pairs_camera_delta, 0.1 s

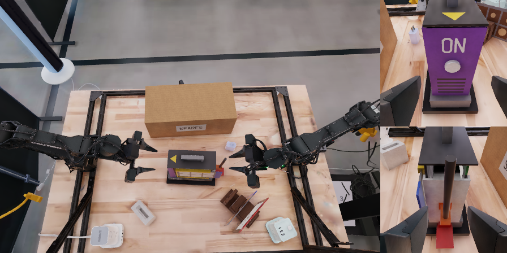R 157 135 876, -87 17 47, 5 -91 41, 37. L -141 127 899, 91 22 36, -6 91 -42, 67. Camera 1034, -1 -41 -91

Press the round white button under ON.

R: position x=+0 y=+0 z=+0 grip=+1 | L: position x=-21 y=-9 z=-16 rotation rx=+0.0 ry=-0.3 rz=+0.2 grip=+3
